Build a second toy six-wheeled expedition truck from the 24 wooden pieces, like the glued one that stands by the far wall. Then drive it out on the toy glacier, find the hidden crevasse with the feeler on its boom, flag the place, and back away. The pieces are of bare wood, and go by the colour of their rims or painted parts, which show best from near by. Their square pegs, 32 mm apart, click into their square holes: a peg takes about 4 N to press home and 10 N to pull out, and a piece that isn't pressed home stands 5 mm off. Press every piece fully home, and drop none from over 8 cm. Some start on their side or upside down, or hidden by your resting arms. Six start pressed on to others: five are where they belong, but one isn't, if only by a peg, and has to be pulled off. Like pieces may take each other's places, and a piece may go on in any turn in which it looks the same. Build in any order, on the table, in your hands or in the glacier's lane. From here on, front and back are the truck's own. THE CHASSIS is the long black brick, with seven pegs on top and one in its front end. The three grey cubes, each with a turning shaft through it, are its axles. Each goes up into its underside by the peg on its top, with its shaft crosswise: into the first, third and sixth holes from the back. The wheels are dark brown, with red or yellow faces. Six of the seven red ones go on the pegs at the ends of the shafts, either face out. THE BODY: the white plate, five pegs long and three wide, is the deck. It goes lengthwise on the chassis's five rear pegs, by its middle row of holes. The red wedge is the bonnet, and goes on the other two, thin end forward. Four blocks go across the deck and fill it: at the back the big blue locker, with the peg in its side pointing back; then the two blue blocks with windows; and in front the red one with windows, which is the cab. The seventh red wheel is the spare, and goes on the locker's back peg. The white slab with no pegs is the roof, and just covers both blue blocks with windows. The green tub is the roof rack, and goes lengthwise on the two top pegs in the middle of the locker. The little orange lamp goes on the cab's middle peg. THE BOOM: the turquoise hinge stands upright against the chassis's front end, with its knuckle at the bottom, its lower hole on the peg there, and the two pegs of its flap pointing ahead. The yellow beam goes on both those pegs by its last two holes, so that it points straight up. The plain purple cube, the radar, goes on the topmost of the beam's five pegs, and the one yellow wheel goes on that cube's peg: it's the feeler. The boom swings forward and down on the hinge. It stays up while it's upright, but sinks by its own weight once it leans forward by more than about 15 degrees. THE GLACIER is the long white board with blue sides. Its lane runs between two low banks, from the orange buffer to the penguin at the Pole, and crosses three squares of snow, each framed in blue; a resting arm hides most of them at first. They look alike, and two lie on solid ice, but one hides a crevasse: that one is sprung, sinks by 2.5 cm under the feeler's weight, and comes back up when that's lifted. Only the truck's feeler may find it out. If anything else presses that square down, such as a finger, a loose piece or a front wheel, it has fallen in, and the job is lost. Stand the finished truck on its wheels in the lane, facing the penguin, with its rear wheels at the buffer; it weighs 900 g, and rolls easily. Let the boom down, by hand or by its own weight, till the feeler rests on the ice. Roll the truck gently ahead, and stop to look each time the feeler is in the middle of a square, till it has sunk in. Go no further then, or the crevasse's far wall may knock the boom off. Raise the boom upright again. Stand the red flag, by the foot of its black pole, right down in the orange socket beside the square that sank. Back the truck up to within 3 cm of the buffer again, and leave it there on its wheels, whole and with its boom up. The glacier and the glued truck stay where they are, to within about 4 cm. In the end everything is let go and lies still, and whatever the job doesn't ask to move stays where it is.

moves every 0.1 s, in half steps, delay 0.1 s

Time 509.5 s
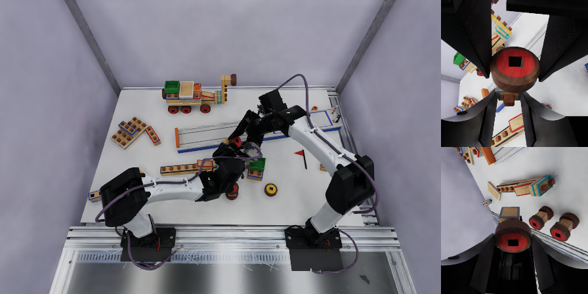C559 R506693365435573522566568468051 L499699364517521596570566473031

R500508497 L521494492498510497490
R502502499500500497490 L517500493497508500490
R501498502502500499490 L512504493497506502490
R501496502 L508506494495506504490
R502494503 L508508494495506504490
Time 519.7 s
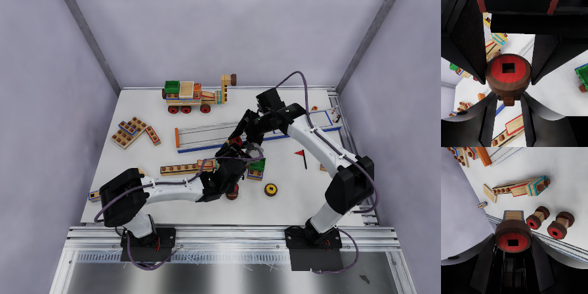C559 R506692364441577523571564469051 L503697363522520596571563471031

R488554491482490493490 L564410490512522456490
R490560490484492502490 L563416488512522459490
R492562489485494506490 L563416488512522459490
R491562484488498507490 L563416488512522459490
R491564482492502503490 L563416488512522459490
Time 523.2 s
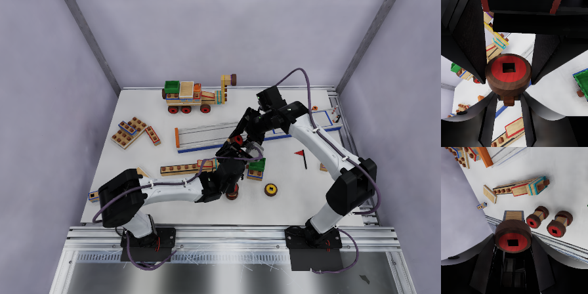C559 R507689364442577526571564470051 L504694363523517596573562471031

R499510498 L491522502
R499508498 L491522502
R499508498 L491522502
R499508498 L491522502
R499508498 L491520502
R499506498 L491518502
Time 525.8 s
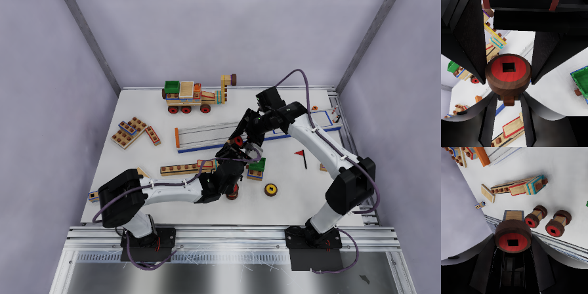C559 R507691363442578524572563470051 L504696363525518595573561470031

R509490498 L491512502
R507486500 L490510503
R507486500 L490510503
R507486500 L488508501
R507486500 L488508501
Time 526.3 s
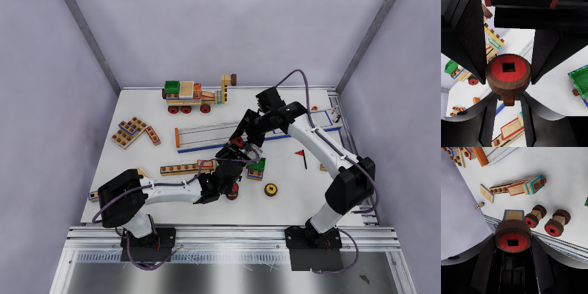C559 R507691363443579524572562469051 L504697363527517595574560468031

R507486500 L488508501
R506486501 L490508503
R506486501 L487508502500496503490
R504486502 L487508502500494503490
R504486502 L485508504501494504490
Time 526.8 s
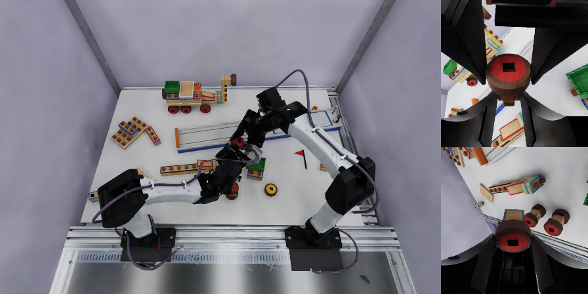C559 R507691363443579523572562469051 L505697362528517594574559467031

R501486502 L485506504499492506490
R501486502 L484506502499492506490
R501486502 L484508502499492506490
R501486502 L482508503499492506490
R500494503503500500490 L490504503500494503490
R497504502502500499490 L496502501498498501490
R494506502502500499515 L496504501
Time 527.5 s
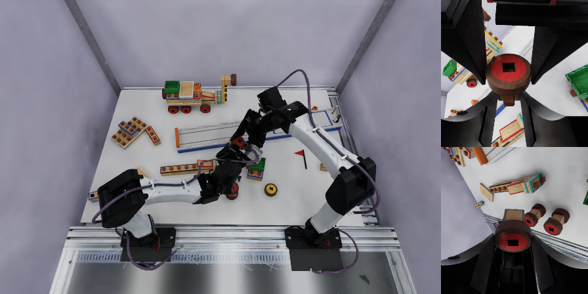C559 R508691363442578523572562469051 L505696362529517594573559467031

R494506502500500500515 L494504502
R494506502500500500514 L494504502
R496516501 L500494500
R492534499491500492500 L510482500504498492490
R492542499490500490500 L510478500506500491490
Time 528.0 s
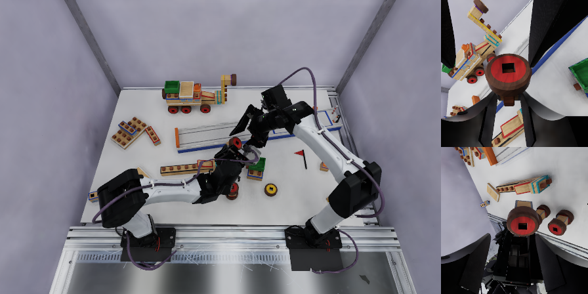C559 R508686363439575527569566472065 L503700363527521594571561466031

R493542500490500490500 L510476500506500491490
R518516504490502490500 L510478500506500491490
R542484506493502490500 L510478500505500494490
R566470511499498488500 L507482502504498495490
R585470517505492484500 L506486501
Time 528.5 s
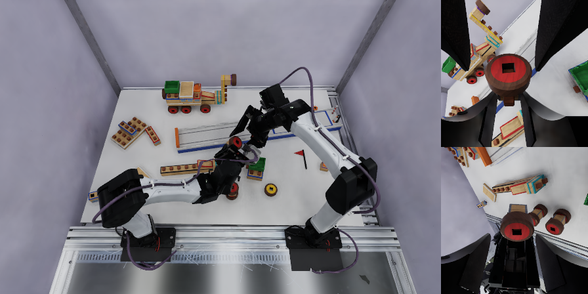C559 R510687365442577525571564469065 L503699363527519594573560467031

R606506536511490474500 L506488501
R618536552513490468500 L507490500
R634560567516492461500 L507488492495502476490
R643568576518494457500 L505488486487502455490
R648570572518494454500 L498480477478502427490
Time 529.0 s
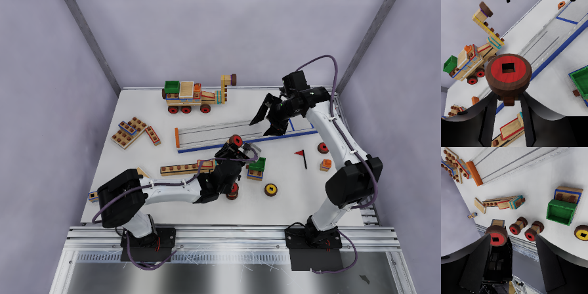C559 R530687376451581533578557475065 L504697363527517595576557468031

R650570568518492454500 L493468468471504404490
R654572560515492454500 L486468461467506392490
R656576556514490455500 L486480458461508390490
R658584545510490453500 L489496461457510392490
R661592535505490454500 L494500465455512392490
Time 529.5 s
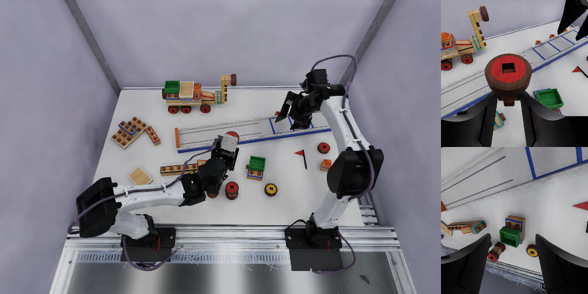C559 R558698389471587541590539480065 L503685358536509593593500464031

R660600521500490453500 L497504465455516392490
R662602514497490452500 L501500464453518390490
R662604504495492454500 L502492466454520387490
R660604498494492455500 L505486466453522386490
R649608487492492459500 L503482468452524384490
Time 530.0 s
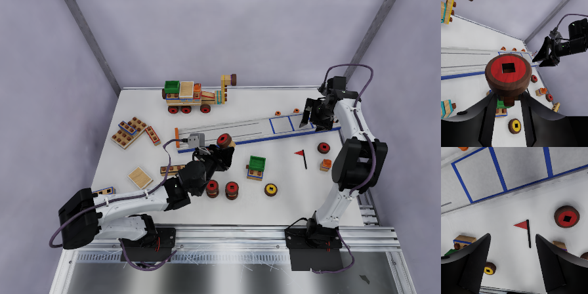C559 R587714394491591542597517482065 L501682353545504589569436468031

R639612479490494463500 L501482467452528384490
R598608467487496475500 L495488469455528392490
R563600461484498485500 L490492473455530399490
R530566470488498491500 L487506480465524426490
R515540479492498493500 L486516485473518450490
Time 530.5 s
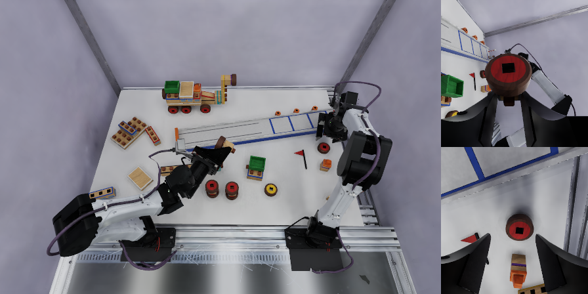C559 R607732390505593536598502482065 L499679350553496585514402486031

R508522487496498495500 L492516486484514472490
R506518488495498496500 L496516488491510484490
R504518482493498498500 L497516490494508492490
R503518480493500498500 L498520491496508498490
R503518480493500498500 L498526491496508501490
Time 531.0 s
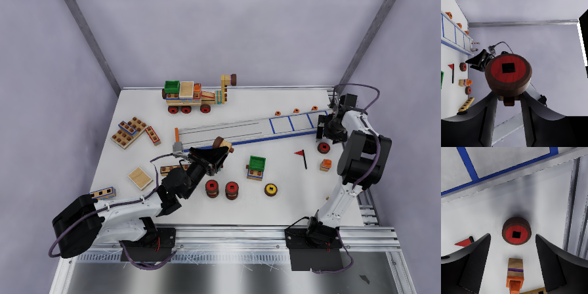C559 R607734390506593536599501483065 L498678349555492583495400493031

R504512485494500499500 L498528491495506504490
R504502495 L498526494496504505490
L499514496
L500506497
hold
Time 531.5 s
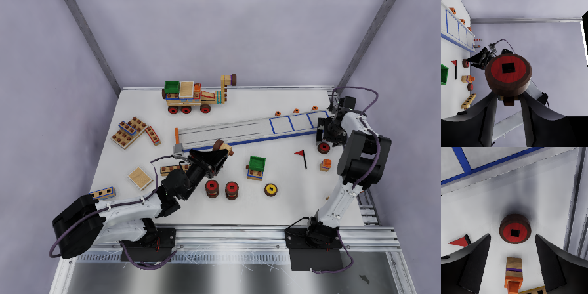C559 R608736388506594534599500484065 L497681348557494582496400495031

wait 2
R500510500
R502518499
R502524499
R500530497499500498500
R500528497
R500526500
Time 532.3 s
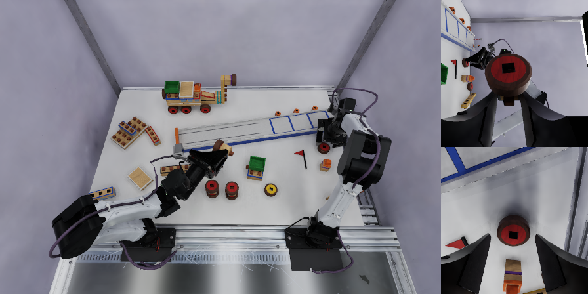C559 R608738387506594533599499483065 L497681348557493582496400495031

R500524503
R500526503
R498524501
R498518501
R498512501
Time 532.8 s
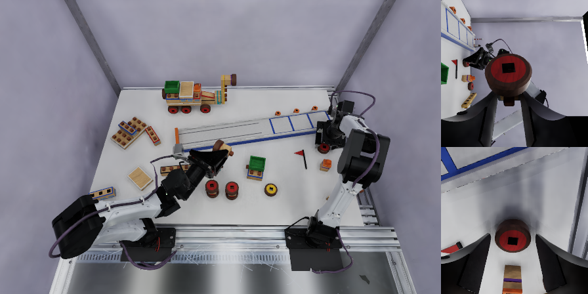C559 R608741387507594533599499483065 L497681348557494582496400495031

R498508501
R497508500
R497508500500500500495
R497508500500500500495
R497504500
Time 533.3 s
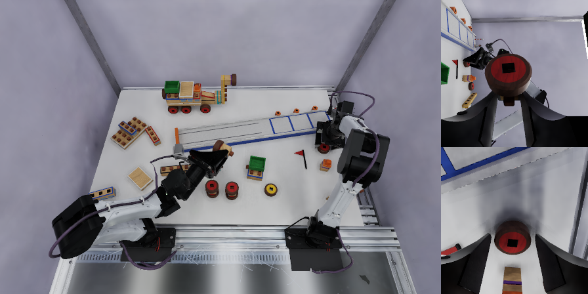C559 R608742388507594534599499483062 L497681348557494582497400495031

hold
hold
hold
R500500500500500500460
R500500500500500500460
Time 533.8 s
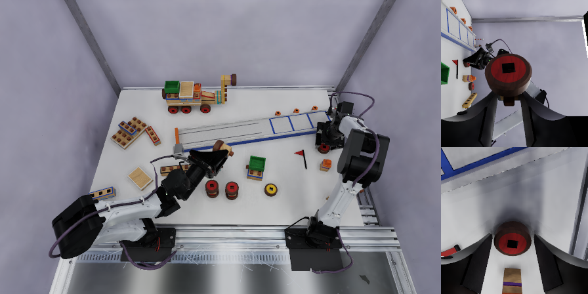C559 R609742387507594534599499483056 L497681348557494582497400495031

R499500498500500500460
R499500498500500500460
R500500500500500500460
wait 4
R490478497501504504490
R481454491502506506490
R452414499512512516490
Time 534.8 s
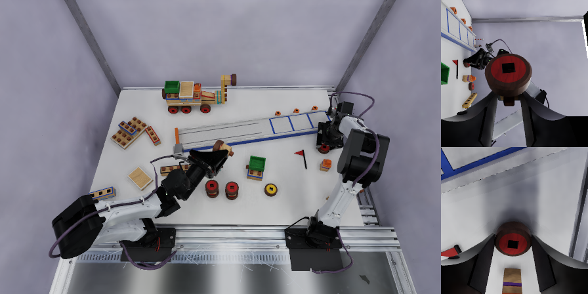C559 R608742387507594534598499483051 L497681348557494582497400495031

R422376503525518527490
R393342510539520536490
R373330510548518541490
R360348492544516549490
R355368478539514556490
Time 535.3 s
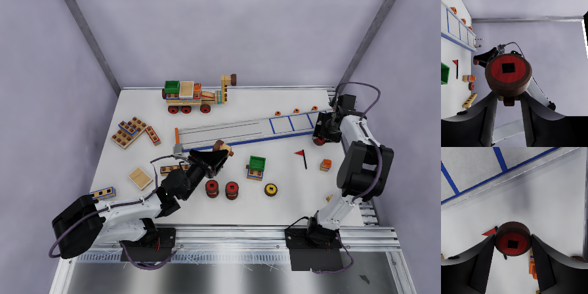C559 R596722388500587549596514475051 L497681348557494582497400495031

R352382468537512560490
R351384463535508561490
R350382459536504563490
R351380456538502564490
R354388447534498567490
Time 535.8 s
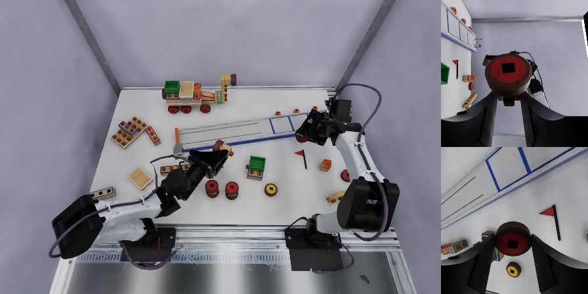C559 R571704380480573565585546474051 L497681348557494582497400495031

R356392437531494569490
R360398429528490571490
R362400425525486571490
R366404420522482573490
R371406416519478573490
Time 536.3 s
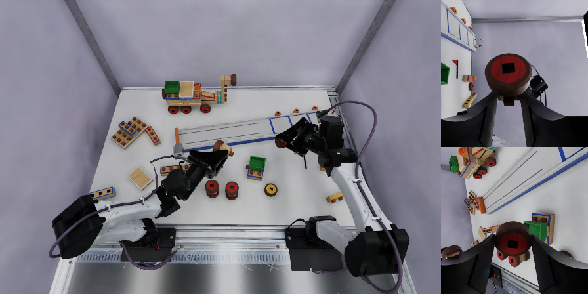C559 R546691365455551573564576486051 L497681348557494582497400495031

R375410418516478573490
R376412420515476571490
R372422435512478563490
R373432452510482554490
R393454480506486535490
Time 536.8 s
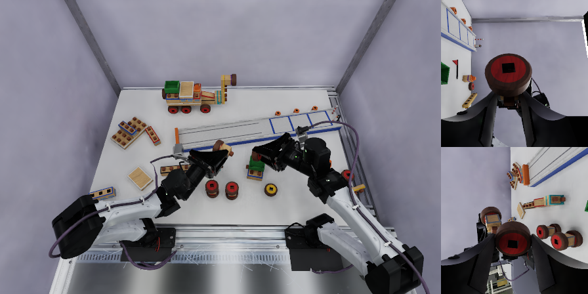C559 R521684348429528565534594497051 L497681348557494582497400495031

R413474500503490520490
R452476513505498514490
R477468512508502511490
R491452504514502512490
R495452504513502510490
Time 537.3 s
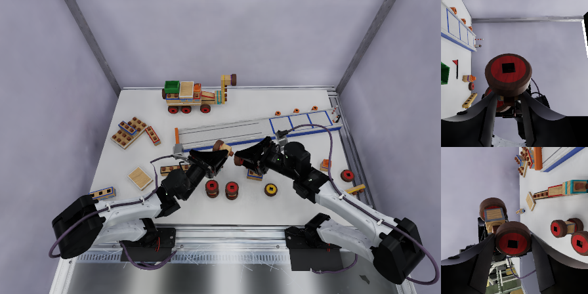C559 R509687346424526559528596495051 L497681348557494582497400495031

R494456499512500509490
R494458499510500510490
R494458499510498510490
R496462501509500508490
R497472500506500505490
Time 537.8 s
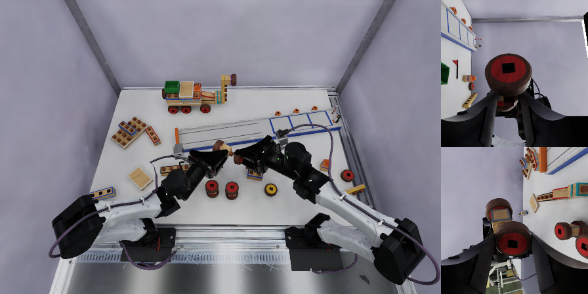C559 R508684347423522560526597498051 L497681348557494582497400495031

R497480500
R498488501
R500496503
hold
R501506502
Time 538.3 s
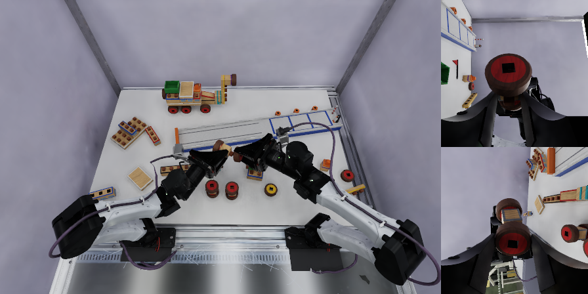C559 R508680347423518561523597501051 L497681348557494582497400495031

R500506500
R500506500
R501506502
R501506502
R500506500
R500504500
R500504500
R500504500
R500506500
R500504500
R500504500
R495504504
R489502506500498497490
R488496507502500499490 L507498492500506500490
R489490506 L515498484500512500490
R494498502 L514492485500512497490
